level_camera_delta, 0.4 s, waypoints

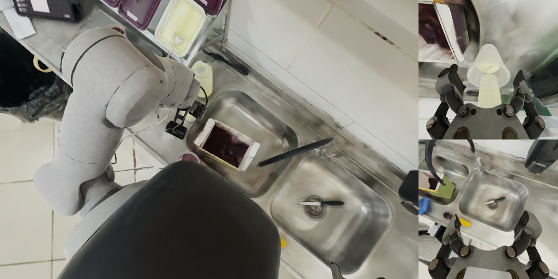R 407 694 -245, 24 58 78, 95 0 -30, 121. L -78 846 258, 2 100 3, -90 1 44, 109. Camera 936, 0 99 17, 100 0 0

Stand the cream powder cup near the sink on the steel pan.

L499508501500500500458
